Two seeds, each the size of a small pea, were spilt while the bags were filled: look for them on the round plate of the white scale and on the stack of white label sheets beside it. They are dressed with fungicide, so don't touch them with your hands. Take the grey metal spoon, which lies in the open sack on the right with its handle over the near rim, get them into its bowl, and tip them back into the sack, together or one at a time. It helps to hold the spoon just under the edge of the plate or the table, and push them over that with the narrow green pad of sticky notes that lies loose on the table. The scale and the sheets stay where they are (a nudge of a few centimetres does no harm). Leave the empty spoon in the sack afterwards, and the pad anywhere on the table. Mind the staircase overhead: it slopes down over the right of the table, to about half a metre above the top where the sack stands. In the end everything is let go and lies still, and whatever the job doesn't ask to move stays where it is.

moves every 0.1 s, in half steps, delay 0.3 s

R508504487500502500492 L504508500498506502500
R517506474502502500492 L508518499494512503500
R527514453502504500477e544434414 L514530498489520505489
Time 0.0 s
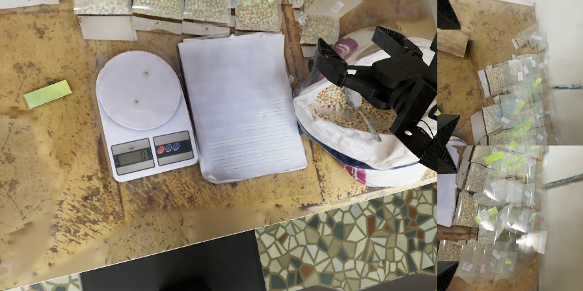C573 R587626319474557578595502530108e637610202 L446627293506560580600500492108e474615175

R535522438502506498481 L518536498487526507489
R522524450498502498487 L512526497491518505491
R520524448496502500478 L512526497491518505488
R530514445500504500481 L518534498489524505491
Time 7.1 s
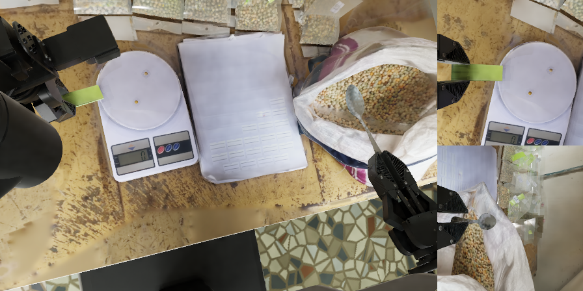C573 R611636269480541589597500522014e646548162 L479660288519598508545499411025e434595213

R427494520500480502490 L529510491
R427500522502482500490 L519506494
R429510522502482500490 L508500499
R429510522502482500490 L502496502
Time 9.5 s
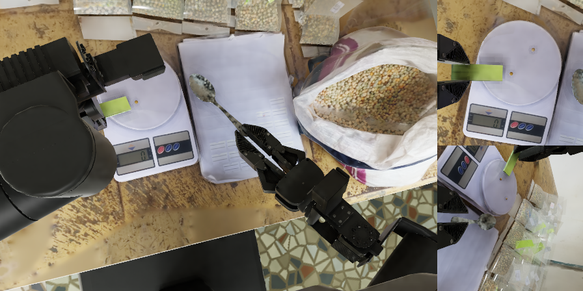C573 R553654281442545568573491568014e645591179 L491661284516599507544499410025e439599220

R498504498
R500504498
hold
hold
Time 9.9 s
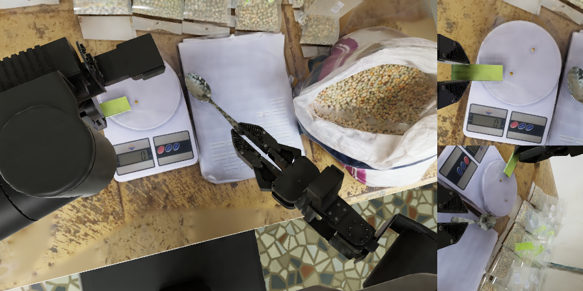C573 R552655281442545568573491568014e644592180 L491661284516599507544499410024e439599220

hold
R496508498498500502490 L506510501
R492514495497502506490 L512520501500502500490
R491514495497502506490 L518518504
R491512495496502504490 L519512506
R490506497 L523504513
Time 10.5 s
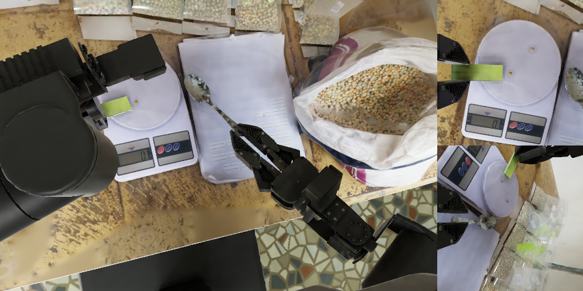C573 R552656281442545568572491568014e644592180 L491662285516598507544499410024e439599220

R490504497 L524500515
R494502497 L525500513
L525500513
L525500513
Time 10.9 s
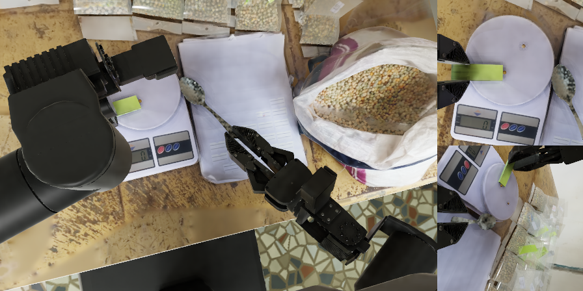C573 R550658280441544568574495567014e642594180 L496664286516598507543499410024e442602223

L527500513
L525500513
L525500513
L515500506
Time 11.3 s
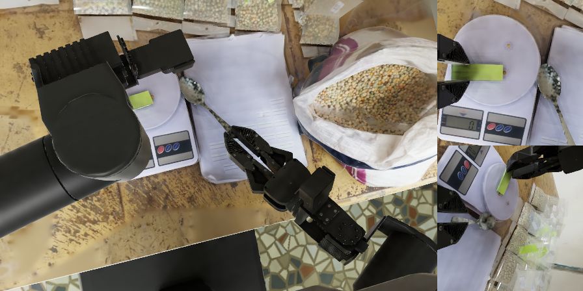C573 R550658280441545568574495567014e642594180 L502664289516598507543499410024e446603228

L513502506
L515502508
L515500506
L508500503
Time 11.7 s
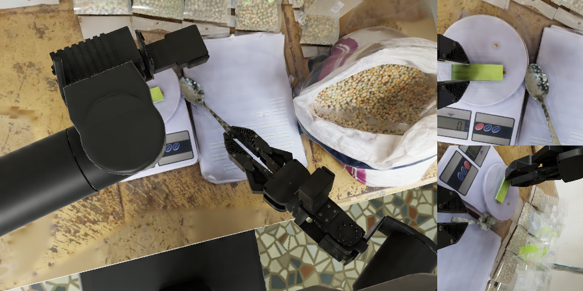C573 R550658280441545568574495567014e642594180 L506664291516598507543500410024e450604231

L506502503
L509500505
L511500505
L511500505
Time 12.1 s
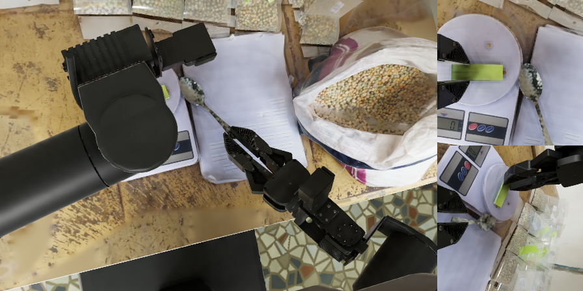C573 R550658280441545568574495567014e642594180 L508664292516598507543499410024e453606232

L509500505
L506500503
hold
hold
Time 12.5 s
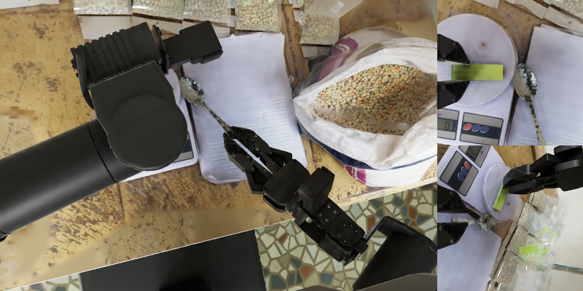C573 R550658280441545567574495567014e642594180 L510664293516598507543499410024e455606233

hold
L504500502
L509500505
L508500505
L508500503
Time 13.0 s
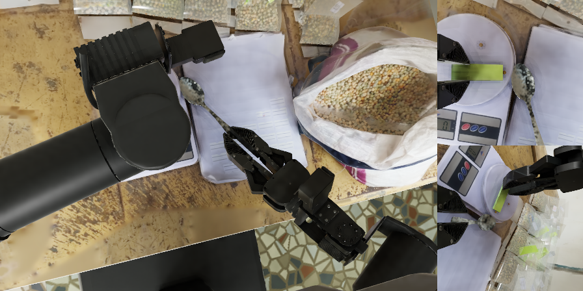C573 R550658280441545567574495567014e642594180 L511664293516599507543499410024e455607234

L509500505
L508500503
L508500505
L509502505
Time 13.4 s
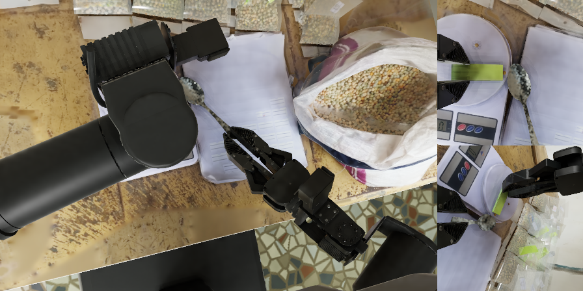C573 R550658280441545567574495567014e642594180 L513664294516599507543499410024e457607235

L508500503
hold
hold
hold
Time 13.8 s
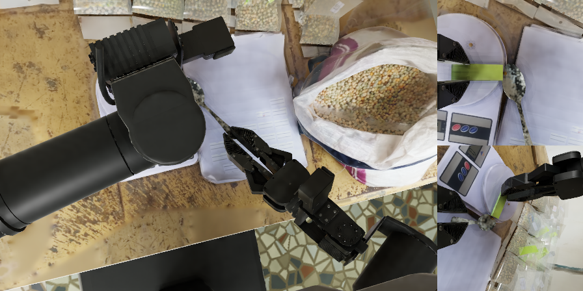C573 R550658280441545567574495567014e642594180 L515665295516598507543499410024e459608236

hold
L493490507500506500490
L485478512500514500490
L472474519500522500490
L467476522500528500490
